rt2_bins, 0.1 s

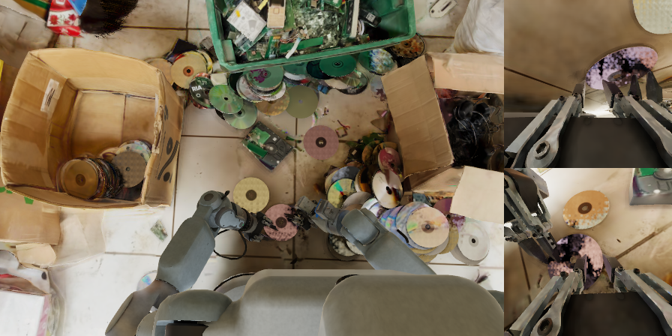R 238 19 15, 21 57 -79, 85 -50 -14, 31. L 162 70 14, -21 -58 -79, 85 -51 14, 31. Camera 136 131 1347, 18 1 -98, 0 -100 -1

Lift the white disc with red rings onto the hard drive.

0 128 128 135 128 128 128 180 129 129 134 128 128 128 178
